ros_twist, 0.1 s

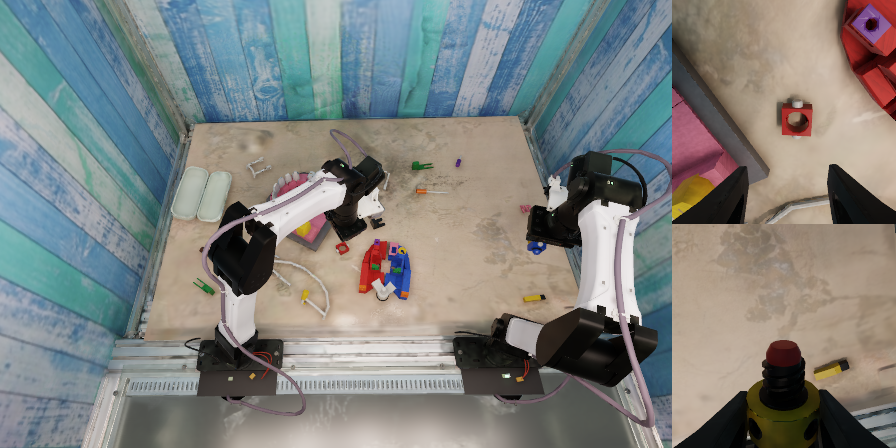R 205 -374 195, 20 -6 -98, -27 -96 0, 36. L 282 52 103, 11 1 -99, -86 -50 -10, 44. Camera -176 59 924, 50 1 -86, -1 -100 -2

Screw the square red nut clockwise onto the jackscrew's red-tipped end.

right_twist: {linear: {x: 0.000, y: 0.000, z: 0.000}, angular: {x: 0.00, y: 0.00, z: 0.00}}
right_gripper: {position: 0.000}
left_twist: {linear: {x: 0.007, y: 0.013, z: -0.003}, angular: {x: -0.01, y: 0.01, z: 0.05}}
left_gripper: {position: 0.044}
